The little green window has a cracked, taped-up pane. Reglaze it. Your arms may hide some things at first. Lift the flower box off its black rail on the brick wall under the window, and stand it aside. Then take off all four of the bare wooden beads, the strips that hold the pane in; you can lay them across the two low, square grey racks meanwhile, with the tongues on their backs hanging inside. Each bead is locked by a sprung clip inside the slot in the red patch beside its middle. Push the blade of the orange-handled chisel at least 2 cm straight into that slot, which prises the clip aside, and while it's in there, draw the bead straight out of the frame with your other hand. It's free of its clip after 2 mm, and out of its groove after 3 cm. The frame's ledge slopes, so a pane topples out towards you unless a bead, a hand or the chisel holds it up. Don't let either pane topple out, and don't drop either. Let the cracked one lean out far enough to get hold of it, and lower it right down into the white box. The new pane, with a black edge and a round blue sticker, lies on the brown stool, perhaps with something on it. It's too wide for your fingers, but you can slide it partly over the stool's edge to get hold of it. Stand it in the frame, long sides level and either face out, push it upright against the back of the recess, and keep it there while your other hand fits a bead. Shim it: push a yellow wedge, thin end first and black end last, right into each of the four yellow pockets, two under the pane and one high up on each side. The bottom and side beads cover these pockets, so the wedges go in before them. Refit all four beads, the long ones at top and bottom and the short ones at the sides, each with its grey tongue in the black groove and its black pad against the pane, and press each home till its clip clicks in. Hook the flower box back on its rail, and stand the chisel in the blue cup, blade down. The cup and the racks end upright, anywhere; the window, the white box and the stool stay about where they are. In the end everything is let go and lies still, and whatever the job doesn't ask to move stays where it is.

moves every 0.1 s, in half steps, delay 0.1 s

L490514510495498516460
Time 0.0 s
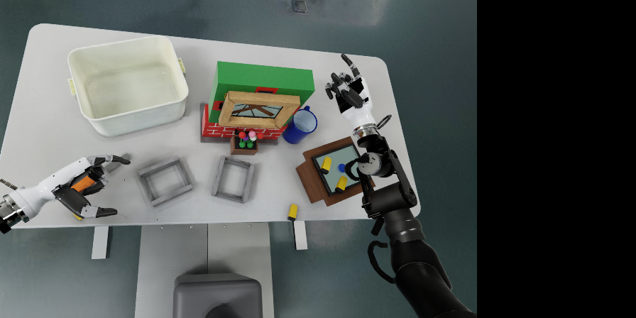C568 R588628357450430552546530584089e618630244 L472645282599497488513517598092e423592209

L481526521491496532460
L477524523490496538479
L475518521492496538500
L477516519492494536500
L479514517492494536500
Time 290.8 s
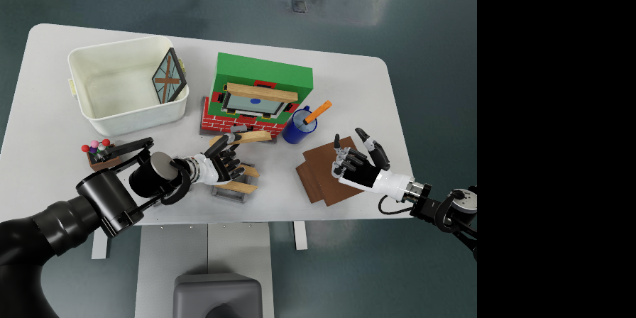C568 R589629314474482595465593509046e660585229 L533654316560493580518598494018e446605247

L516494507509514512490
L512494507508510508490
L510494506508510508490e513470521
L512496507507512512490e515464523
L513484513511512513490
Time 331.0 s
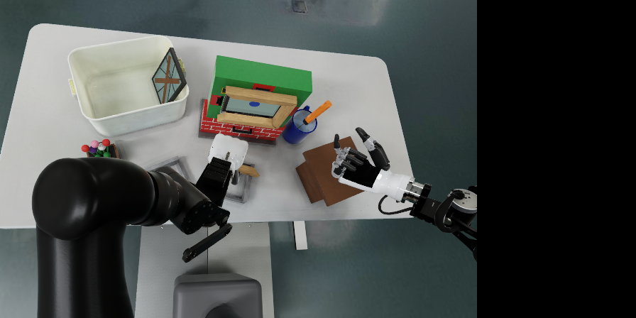C568 R589629314474482595465593509048e660585229 L536671305549587490519501598032e479575265

L504512498
L504512500
L504512500
L504512498e492522502
L504508498e488520499
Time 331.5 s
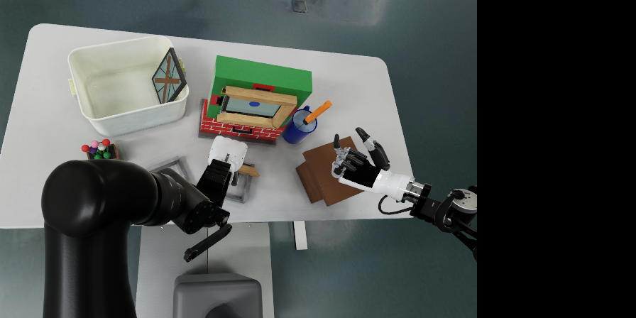C568 R589629314474482595465593509048e660585229 L537674305549587490519500598032e480578265

L496506498
hold
hold
hold
L500500500500500500466
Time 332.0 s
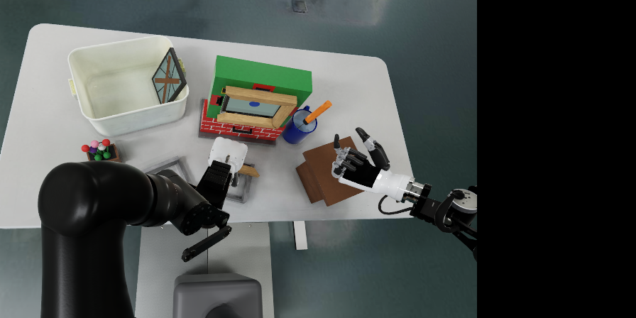C568 R589629314474482595465593509048e660585229 L537675304549587490519501598032e478580265

L500500500500500500466
L500500500500500500486
L500500500500500500486
L500500500500500500486
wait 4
L500464500
L500426500
L500440508
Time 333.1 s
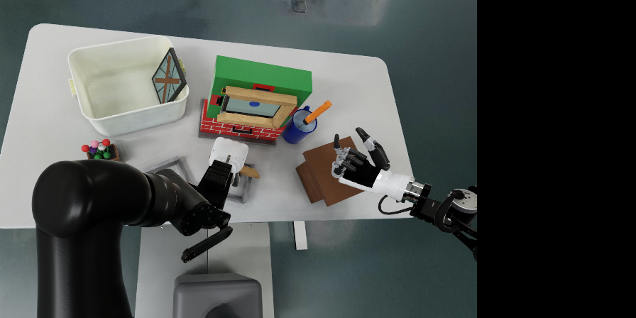C568 R589629314474482595465593509048e660585229 L537671304549587489519502598018e478578265

L498478508
hold
hold
L498490500492490492490
L496482500485480483490
L494484504481476479490
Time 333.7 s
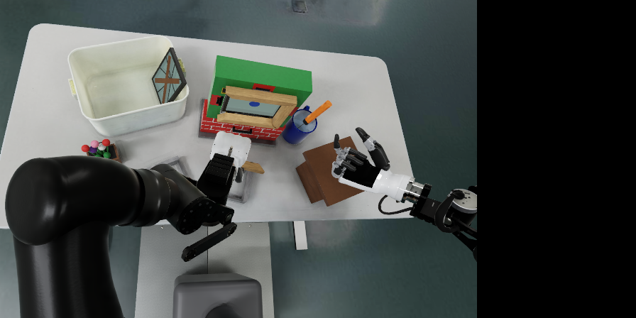C568 R589629314474482595465593509048e660585229 L537664304553584489514504599018e475573264

L492492502479476477490
L492496504481474477490
L490496504481474477490
L492494504481476475490
L490494506479476475490e474508493
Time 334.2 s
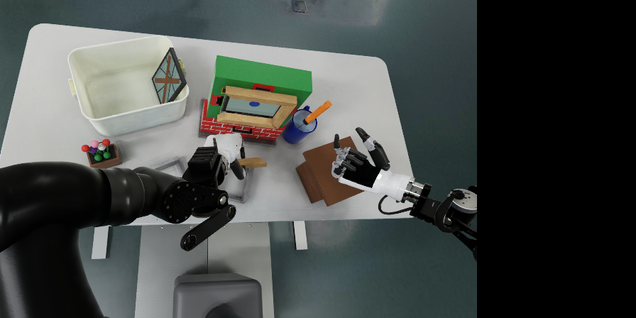C568 R589629314474482595465593509048e660585229 L537662304572569489495521598018e466576262

L490494506479474477490e476506491
L494488508483476477490
L492492506481476477490
L488494503479476477490
L490492504481476475490
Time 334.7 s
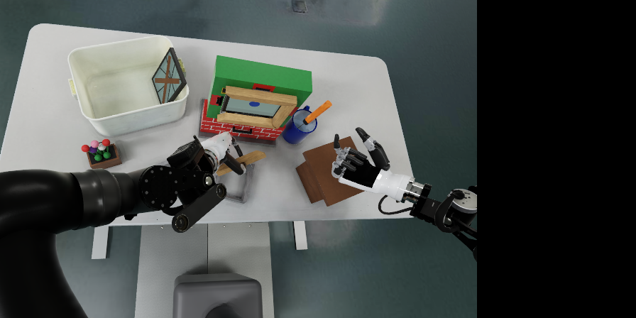C568 R589629314474482595465593509048e660585229 L536659305587549495482541589018e459579260

L490494506481476475490
L490496504479476475490
L490494504479476477490
L488494501479476477490
L490494502479478475490
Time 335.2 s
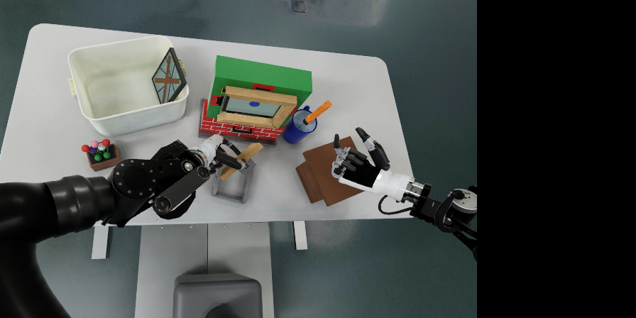C568 R589629314474482595465593509048e660585229 L535656306596528508476561575018e452584256

L490496502479478475490
L490496502479476477490
L490496502479478477490
L490498502479478475490
L490498502479478475490
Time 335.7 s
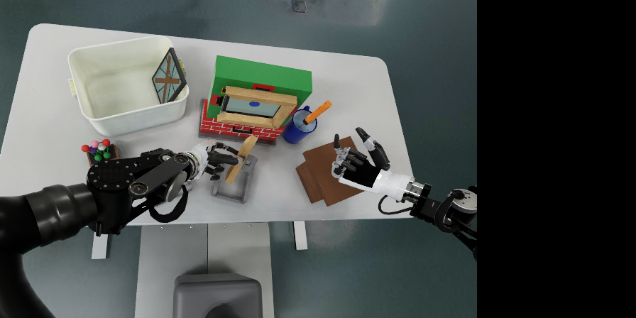C568 R589629314474482595465593509048e660585229 L534654306597509523479579557018e447589252

L490498500477478477490
L492496502479478477490
L492498502479476475490
L492500500477476475490
L492500500477478477490
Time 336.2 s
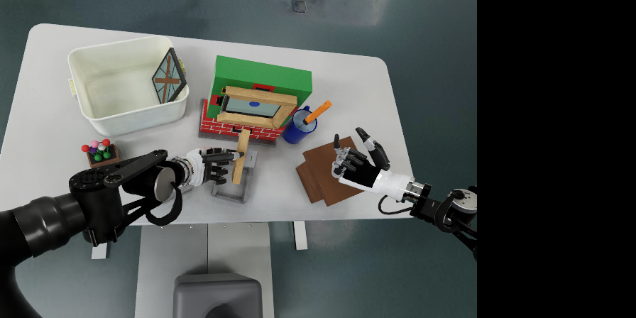C568 R589629314474482595465593509048e660585229 L533651306590493542490592537018e443595248

L492498502479478477490
L492498502479478477490
L492500500477478477490
L492500502477478477490
L492502502479478477490
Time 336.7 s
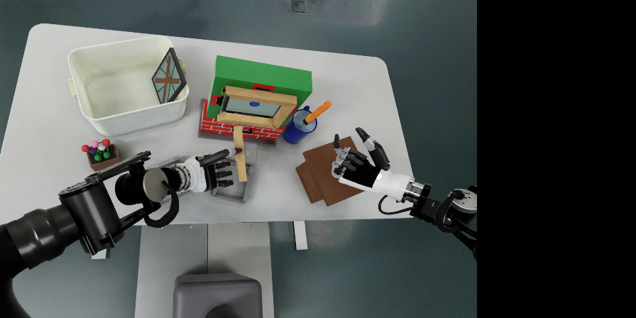C568 R589629314474482595465593509048e660585229 L532649307578485561506598517018e441600244

L492502502479478477490
L492502502477480477490
L492500502477480475490
L492500504477478477490
L494500502477478477490e498512490
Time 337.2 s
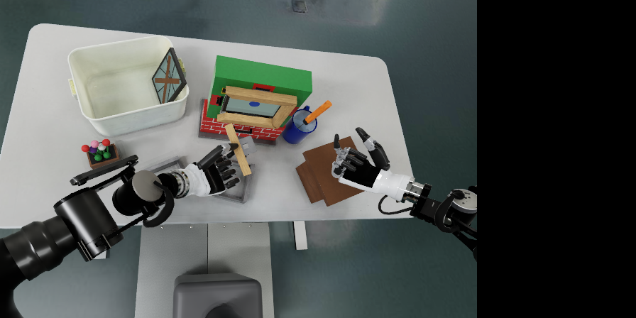C568 R589629314474482595465593509048e660585229 L530648309560483578526596501018e439605240

L496500502477480475490
L496496504477480475490
L496498504477480477490
L498500502477482477490
L496498502477482475490
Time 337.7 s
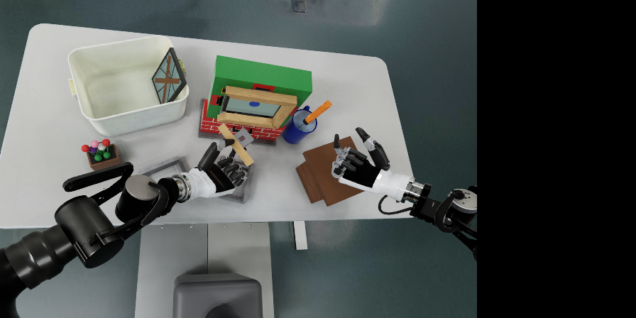C568 R589629314474482595465593509048e660585229 L528646310541489591548587489018e439609237

L496498502477480475490
L496496504477480475490
L498496504477482473490
L496496506477482473490
L496496504477482473490
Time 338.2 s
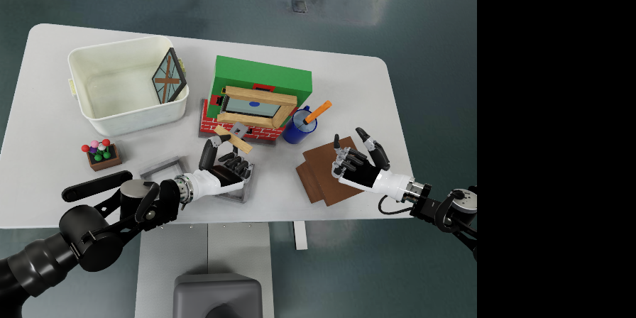C568 R589629314474482595465593509048e660585229 L527644312522502597570569483018e439613234

L496494506479482473490
L496494506479484473490
L496494506477484473490
L494494506477484473490
L494494506477484473490
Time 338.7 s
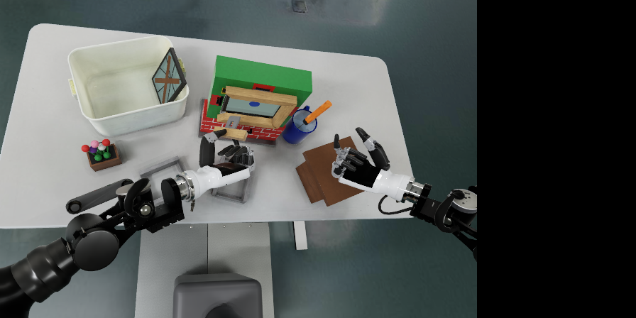C568 R589629314474482595465593509048e660585229 L525642314509518598587546484018e440617231

L494496506479484473490
L494498504479484473490
L494500502479486473490
L498500502487492483490
L496500502487492483490
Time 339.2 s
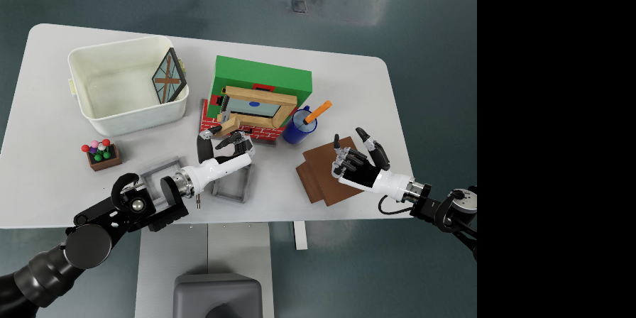C568 R589629314474482595465593509048e660585229 L522640316502534594597522490018e441620229

L494498502481490477490
L492500502479488475490
L492500502479488475490e517532479
L498502500489494485490e517528483
L508510490494500494490
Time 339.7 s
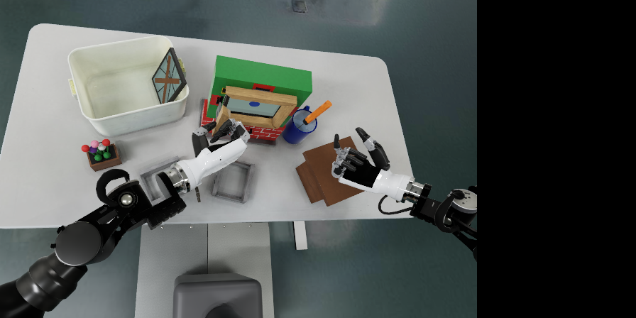C568 R589629314474482595465593509048e660585229 L520639317501547588600502498018e443624226

L504504496
hold
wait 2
L502502506500504498490
L501504512498506498490
L501502514498504498490
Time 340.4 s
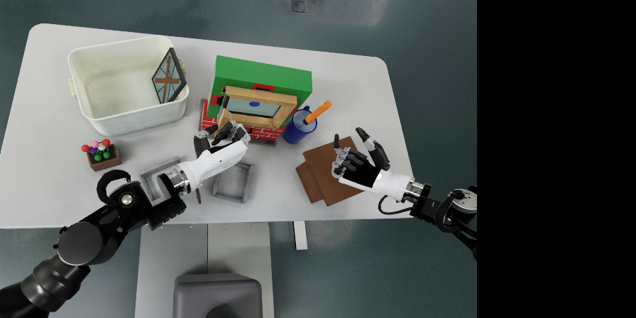C568 R589629314474482595465593509049e660585229 L521641317504549587600499496018e444625225

L502498510e520520497
L502498508e522526493
L508508502
L504504508
L502500508
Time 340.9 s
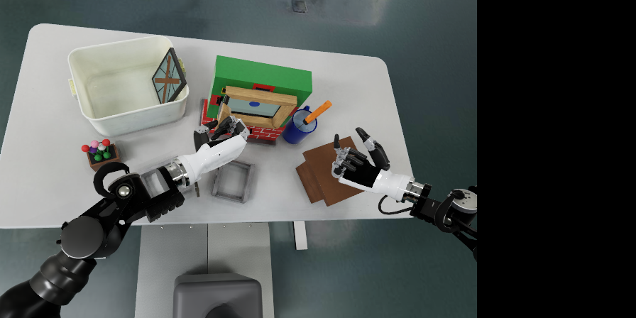C568 R589629314474482595465593509049e660585229 L521641320505550587600499495018e447628226

L502498504e512510499
L502496500e510510496
L506504496
L504502498
hold
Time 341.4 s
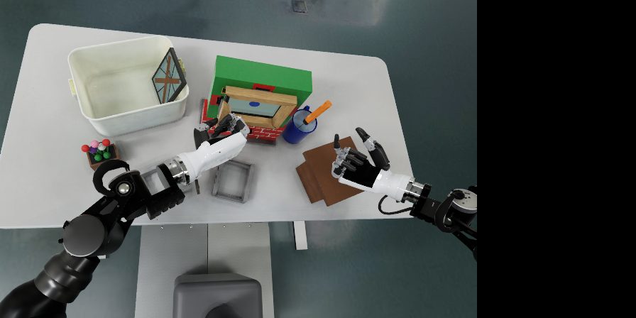C568 R589629314474482595465593509049e660585229 L521641321505550587600499495018e449629226

hold
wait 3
L500498502500502498490
L498498504
L498498508
L500500510
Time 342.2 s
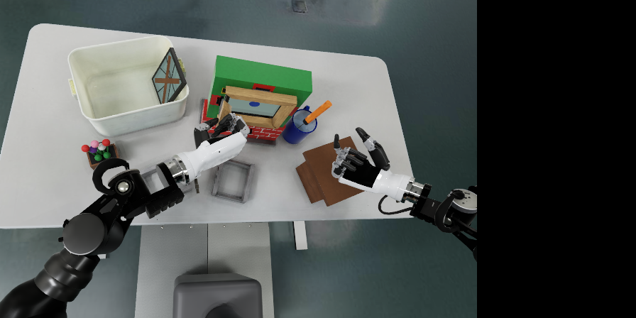C568 R589629314474482595465593509049e660585229 L521641321506549587600498494018e449629226

L502498508
L502498506e514510501
L502500508e516510501
L502502506
hold
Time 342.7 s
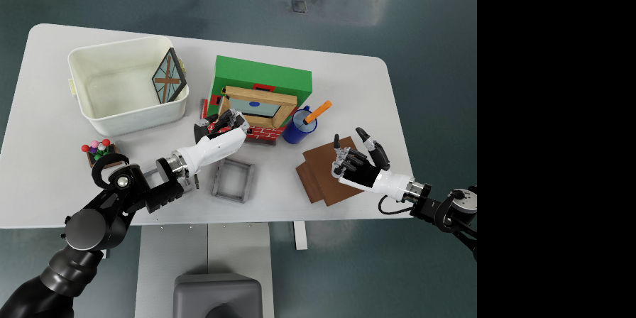C568 R589629314474482595465593509049e660585229 L521640323506549587600498494018e451630227

hold
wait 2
L502500510
L501500518
L501500514
L501500512
